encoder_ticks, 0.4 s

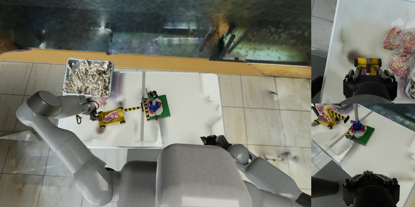R joints 24 -16 -101 139 55 -31 2, 251 -230 241, 36 34 -87, 68 -73 -1, 0. L joints -46 -44 146 -87 122 -7 -21, 374 444 118, 0 1 -100, 96 28 0, 41. Camera 70 47 1388, 32 0 -95, 5 -100 1
2322,1868,895,3631,2674,1692,2065,0,1520,1546,3705,1063,3438,1972,1808,41

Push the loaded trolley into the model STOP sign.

2322,1868,895,3631,2674,1692,2065,0,1553,1551,3680,1081,3446,1969,1811,40
